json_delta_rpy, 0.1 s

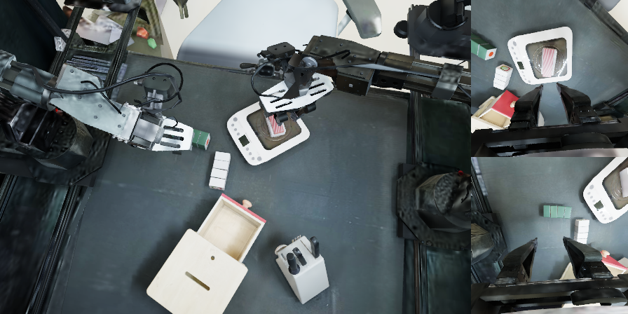R -18 -191 138, -26 -1 -97, 4 100 -2, 54. L -121 67 120, 5 -3 -100, -54 84 -6, 27. Camera 178 -6 745, -29 -4 -96, -16 99 0

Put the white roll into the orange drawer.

{"right": {"position": {"x": 4.1, "y": 13.4, "z": -4.5}, "rotation": {"roll": -0.1, "pitch": 0.2, "yaw": 0.1}, "grip": 0.90}, "left": {"position": {"x": 5.4, "y": 6.7, "z": 0.1}, "rotation": {"roll": -0.8, "pitch": -1.1, "yaw": 2.4}, "grip": 0.31}}
